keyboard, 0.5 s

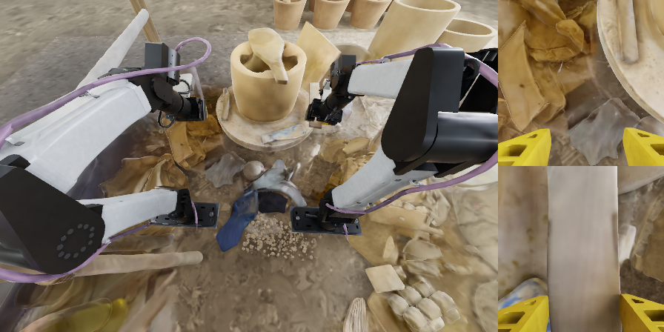R 244 477 444, -2 93 37, 98 10 -20, 48. L -199 386 400, 0 82 57, 100 -1 1, 50. Camera 737, -3 89 46, 100 3 0

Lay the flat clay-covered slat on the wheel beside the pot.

R> d2 f19 w29 k1 q4 j1 x43
